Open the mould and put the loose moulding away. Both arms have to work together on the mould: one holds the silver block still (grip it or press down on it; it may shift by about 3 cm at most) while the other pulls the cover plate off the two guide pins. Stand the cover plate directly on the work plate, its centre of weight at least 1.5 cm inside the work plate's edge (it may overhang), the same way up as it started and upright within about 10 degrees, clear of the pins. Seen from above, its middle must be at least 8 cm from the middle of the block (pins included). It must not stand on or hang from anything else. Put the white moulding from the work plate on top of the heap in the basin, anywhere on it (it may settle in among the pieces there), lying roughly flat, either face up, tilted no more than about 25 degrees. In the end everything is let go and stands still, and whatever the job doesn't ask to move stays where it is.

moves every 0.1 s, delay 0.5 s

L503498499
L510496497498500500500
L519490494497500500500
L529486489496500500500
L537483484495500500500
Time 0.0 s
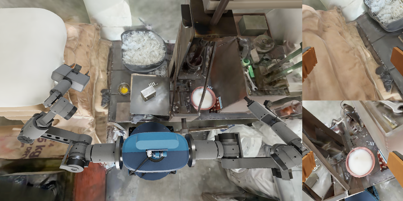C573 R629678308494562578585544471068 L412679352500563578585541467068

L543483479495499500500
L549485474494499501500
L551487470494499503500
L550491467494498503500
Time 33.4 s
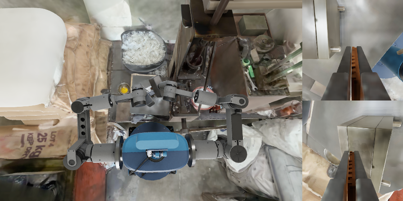C573 R507750353466590527543541420000 L502748332519597512555499416000

R503512485
R502506493
R500501498
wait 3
R500501500
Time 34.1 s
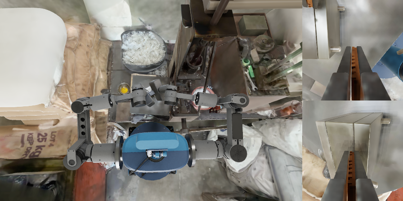C573 R507754348466590527544541420000 L502748332519597512555499416000

R500502500
R500503500
R500503500
R500502500
R500502501
R500500500
R500500500
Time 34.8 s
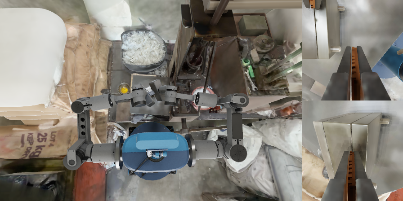C573 R507754348466590527544541420000 L502748332519597512555499416000

hold
hold
hold
L497513502
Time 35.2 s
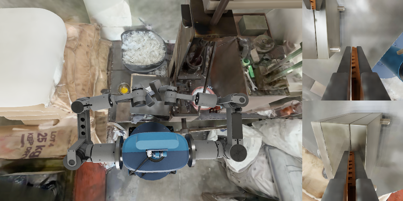C573 R507755348466590528544541420000 L502748332519597512555499416000

L494537505500501500500
L494541504
L497521501
L500504499
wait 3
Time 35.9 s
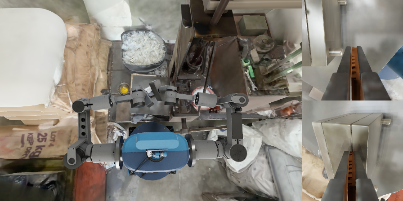C573 R507755348466590528543541420000 L500757333519597512554500416000

R500501500 L499500501
R500502500 L499500502
L499500502
L499500502
L498500502
L498500503
L498500503
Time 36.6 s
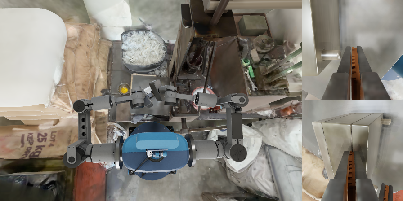C573 R507755348466590528543542420000 L499761333519597511554499416000

L498500503
L498500504
L498500504
L498500503
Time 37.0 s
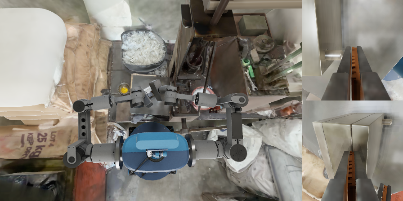C573 R507755349466590528543542420000 L499760334519597512554499416000

L498500504
L498500503
L498500502
L498500503
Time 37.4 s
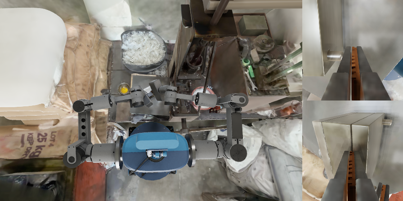C573 R507755349465589528543542420000 L499761334520597511553499415000

L498500503
L498500503
L498500504
L498500504
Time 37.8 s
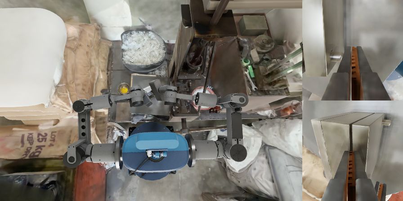C573 R507755349465589528543542420000 L498761335520597511553499415000

L498500503
L498500503
L498500503
L498500503
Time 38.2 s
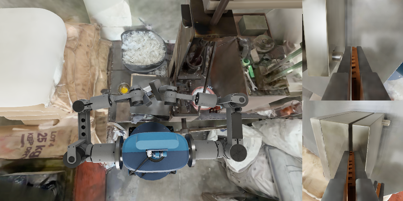C573 R507755349465589528543542420000 L498761336520597511553499415000

L498500503
L499500503
L499500502
hold
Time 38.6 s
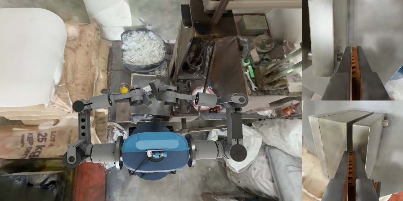C573 R507755349465589528543542420000 L497761336520597511553499415000

hold
hold
R500500499 L500499499
R500499499 L501498498
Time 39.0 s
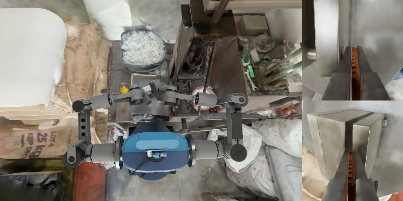C573 R507755349465589528543542420000 L497761337520597511553499415000

R501496499 L501493499
R501493500 L500488499
R500495500 L500491499
R500497500 L500495500
L500496501
R500499500 L500497501
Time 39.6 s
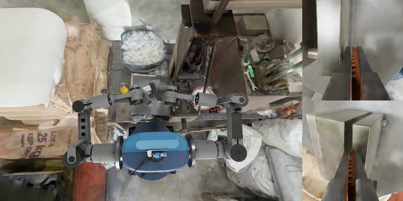C573 R507755348466590528543541420000 L497760337520597511554499416000

R500498500 L500497500
L500497500
L500498500
R500499500 L499498500
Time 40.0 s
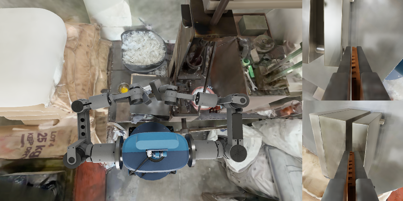C573 R507753348466590527543541420000 L497757337519597512554499416000

L499498500
R500499500 L500498500
R500498500 L500497500
L500497500
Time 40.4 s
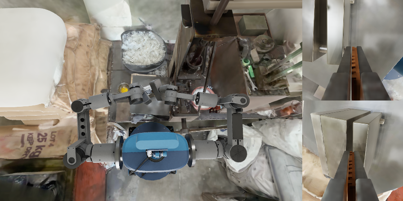C573 R507753348466590527543541420000 L497755337519597512554499416000

L500498500
R500499500 L500498500
L500498500
R500499500 L500498500
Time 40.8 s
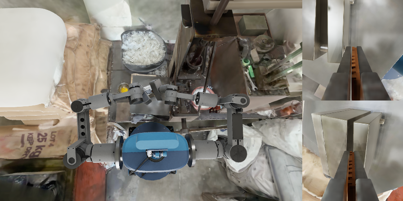C573 R508752348466590527543541420000 L497755337519597512554499416000

hold
hold
hold
hold
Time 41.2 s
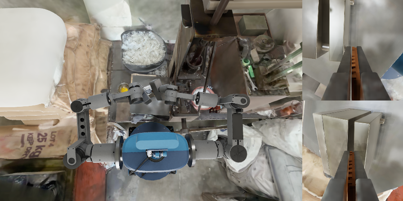C573 R508752348466590527543541420000 L497753337519597512554499416000

L501501505501503498500
L503501513504507493500
L502501514504507493500
L500500507502503497500
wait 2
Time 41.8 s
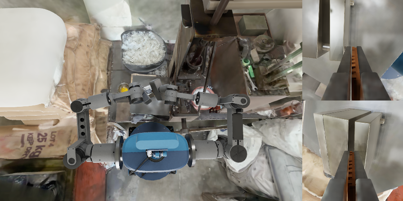C573 R508752348466590527543541420000 L497753337520597512553499415000

hold
hold
R499502510
R499507529
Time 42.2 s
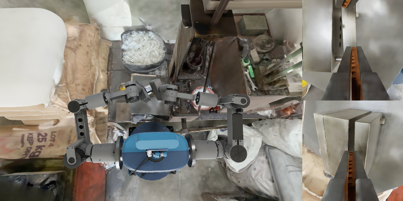C573 R508752348466590527543541420000 L498753341527595515546500411000

R501509532
R501505515
hold
hold
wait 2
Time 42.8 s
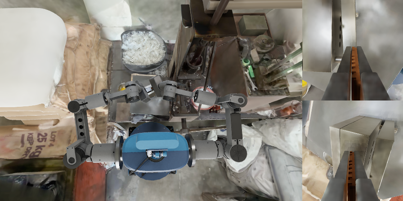C573 R507753356466590528544541420000 L498753341527595515546500411000

R500501500 L500500500500500500524
R500502500 L500500500500500500524
R500502500 L500500500500500500507
R500502500
R500502500
R500503500
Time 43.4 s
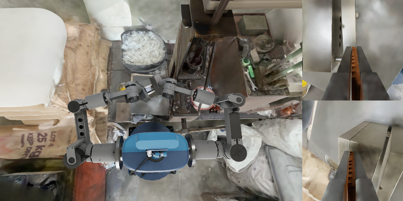C573 R507754358466590527543541420000 L498753341527595515546500411008

R500503500
R500500500
R500500500
R500500499
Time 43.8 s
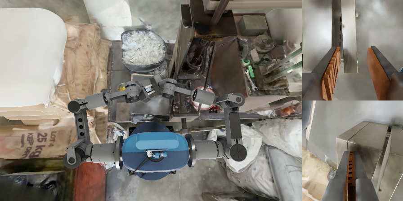C573 R507755358466590527543541420000 L498753341527595515546500411024

hold
R501499500
R501498500
hold
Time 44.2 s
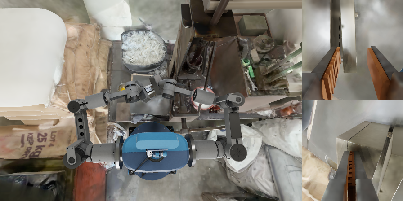C573 R507755358466590528543542420000 L498753341527595515546500411024

hold
hold
hold
R500501499 L501501500
R500502500 L501502501
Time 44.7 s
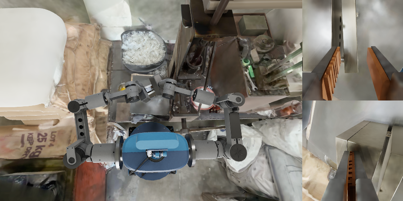C573 R507755358466590527543541420000 L498753341527595515546500411024

L501503501
L502503501
L502503501
L501503501
L501503500
L501504500
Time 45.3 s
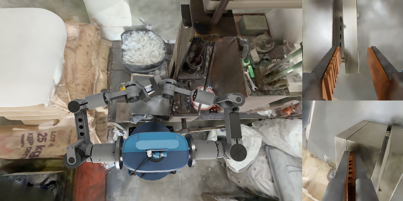C573 R507755358466590527544541420000 L498754342527595515546500411024

L501504501
L502504501
L502504500
L501503500
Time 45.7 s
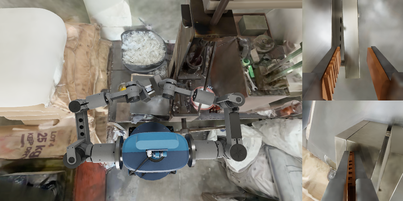C573 R507755358466590527544541420000 L498755342527595515547500412024

L501503500
L501503500
L501503500
L501502501
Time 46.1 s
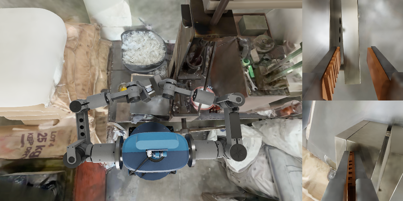C573 R507755358466590527544541420000 L499756342527595515546500411024

L501502501
L501503500
hold
L500502500
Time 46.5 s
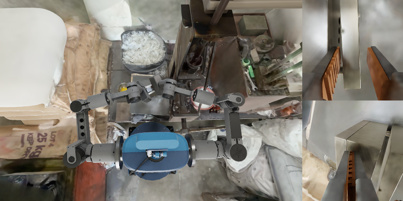C573 R507755358466590527544541420000 L499758342527595515547500411024

L500502501
L501502500
L501502500
L501502501
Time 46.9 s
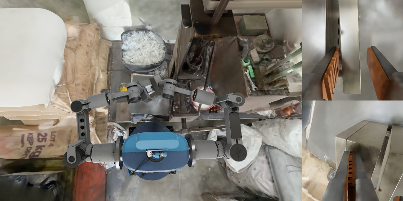C573 R507755358466590527544541420000 L499759343527595515547500411024

L501502500
L501503500
L501502500
hold
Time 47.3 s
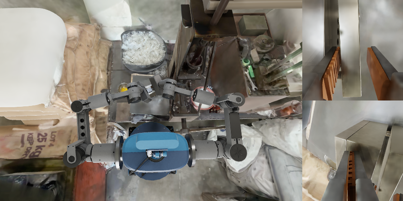C573 R507755358466590527544541420000 L500759343527595515547500411024

hold
hold
hold
R500501499 L499500501500500500476
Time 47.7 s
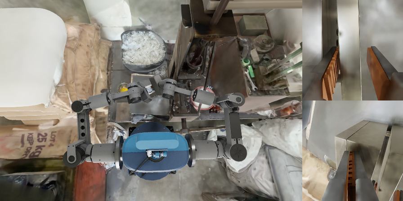C573 R507755358466590527544541420000 L500760343527595515547500411024

L499500502500501500476
L499500502500501500486
L499500502500500500487
L499500501500500500486
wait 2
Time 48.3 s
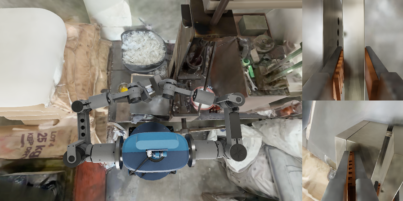C573 R507755358466590528544541420000 L500760343527595515547500412014

hold
L501500499
L502499497
L502500495
L502500494
L503499493
L504499493
L504499491
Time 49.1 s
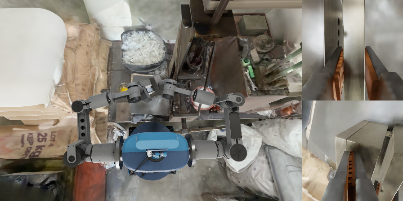C573 R507755358466590528544541420000 L500760343528595515546500411015

L504498489
L504499489
L504499490
L503499493
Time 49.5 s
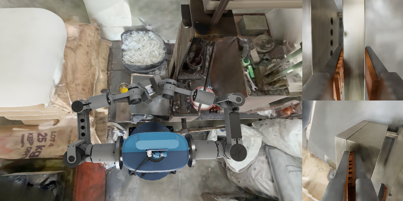C573 R507755358466590528544541420000 L501760341527595515546500411014

L502499494
L502500493
L502500493
L502500495
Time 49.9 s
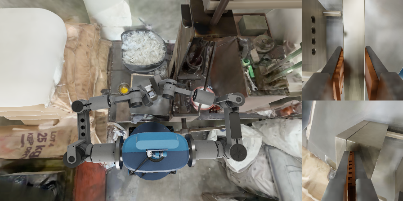C573 R507755358466590528544541420000 L503760336527595514546500411014

L502499496
L501499496
L501500496
L502500496
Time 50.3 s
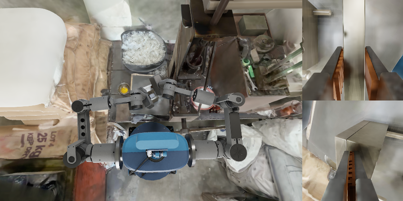C573 R507755358466590528544541420000 L504760332527595514546500411014

L501500496
L501499497
L501499498
L501500498
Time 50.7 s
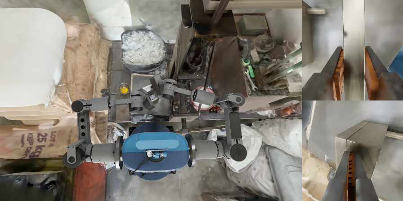C573 R507755358466590528544541420000 L505760330527595514546500411014

L501500498
L501500498
L501500498
L501500498
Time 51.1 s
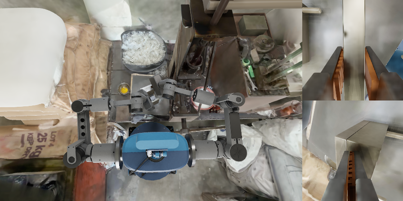C573 R507755358466590528544541420000 L505760328527595514546500411014

hold
L501500499
L501500498
L501500498
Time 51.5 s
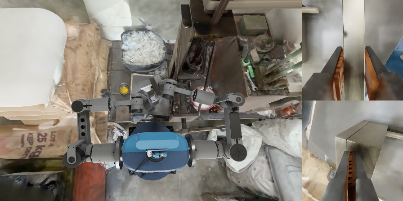C573 R507755358466590528544541420000 L506760328527595514546500411014

L501501498
L501501498
L501501498
L501501498
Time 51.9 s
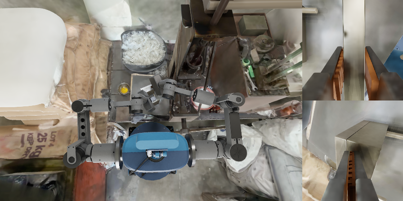C573 R507755358466590528544541420000 L506760327527595514546500411014

hold
hold
hold
hold
